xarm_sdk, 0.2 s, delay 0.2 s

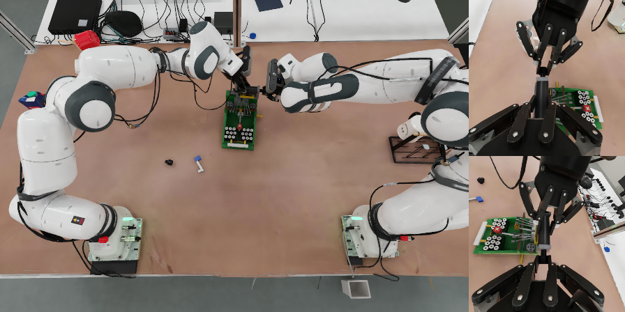R 552 -113 165, 32 46 -83, 94 -9 31, 24. L 562 -30 167, -6 -49 -87, -100 10 1, 32. Camera -88 20 1054, 35 1 -94, 0 -100 -1
right.set_servo_cartesian([552.2, -112.8, 165.0, 159.1, -27.9, 94.6])
right.set_gripper_position(234)
left.set_servo_cartesian([562.0, -30.2, 166.7, 179.3, -29.5, -95.2])
left.set_gripper_position(309)

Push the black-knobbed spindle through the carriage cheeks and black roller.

right.set_servo_cartesian([553.3, -109.8, 162.3, 159.3, -28.2, 94.2])
right.set_gripper_position(0)
left.set_servo_cartesian([562.0, -30.2, 166.7, 179.2, -29.5, -95.3])
left.set_gripper_position(443)
